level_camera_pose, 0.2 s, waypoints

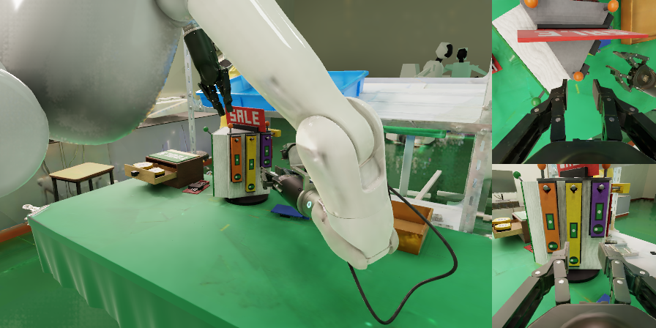R 66 280 885, -31 1 95, 95 -1 31, 37. L -61 128 1001, 37 92 -16, 68 -38 -63, 33. Camera 422, 0 28 96, 100 0 0
R516570471469501595595499531037 L485532500537592484568462437033

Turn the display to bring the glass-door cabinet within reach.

R516570471469501595595499531038 L486536499536592484568462437034
